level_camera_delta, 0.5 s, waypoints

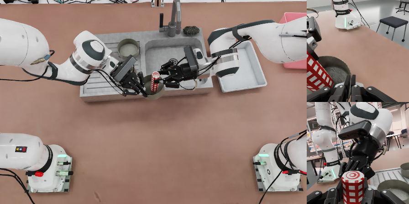R 4 796 422, -98 6 -18, -16 18 97, 39. L -44 844 365, 71 52 -48, -56 0 -83, 7. Camera 1037, -1 93 36, 100 1 0

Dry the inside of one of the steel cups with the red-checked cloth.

R504504493498500502461 L501499501500500500493
